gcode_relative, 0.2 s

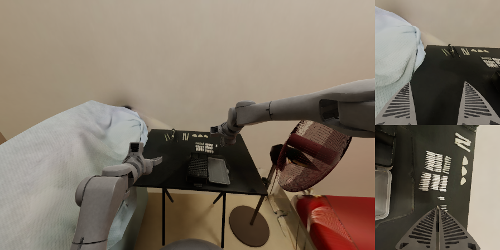R 603 -181 51, 55 0 -83, 83 -1 55, 2. L 441 216 83, 84 0 -54, 0 -100 0, 119. Base. Camera -116 26 598, 86 0 -50, 0 -100 0

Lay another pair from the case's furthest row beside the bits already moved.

T1 G91 G1 X4.4 Y-1.5 Z-3.0 A0.1 B-0.7 C0.3 S0.0
